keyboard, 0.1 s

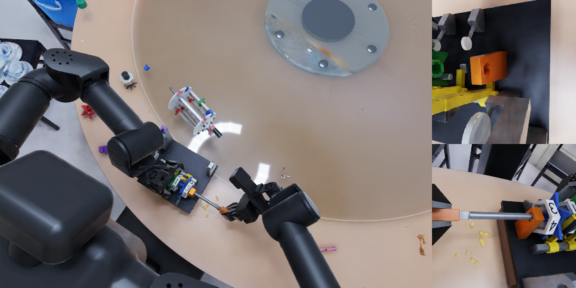R 40 897 48, -64 76 -14, 44 51 74, 14. L -142 905 156, 30 95 -2, 51 -14 85, 83. Camera 1010, 0 95 30, 100 0 0

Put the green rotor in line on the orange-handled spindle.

R> a2 w1 x14 L> x41
